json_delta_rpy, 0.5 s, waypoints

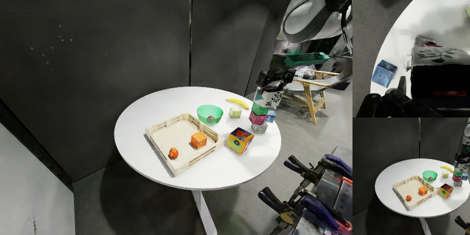R 484 -177 218, -1 -2 -100, 47 88 -3, 88. Camera 277 484 476, 69 -45 -57, -57 -82 -4

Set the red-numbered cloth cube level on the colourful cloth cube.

{"arm": {"position": {"x": 1.2, "y": 3.2, "z": -7.8}, "rotation": {"roll": 1.4, "pitch": -0.5, "yaw": 0.2}}}
